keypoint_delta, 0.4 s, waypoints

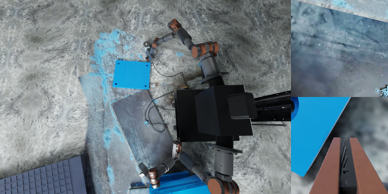R 42 1444 796, -22 97 -8, -44 -2 90, 0. L -14 1137 -378, -30 96 1, -59 -19 78, 72. Camera 1497, 0 98 21, 100 0 0

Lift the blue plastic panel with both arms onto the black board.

R501510499499500500499500500 L500500500502500497497499504
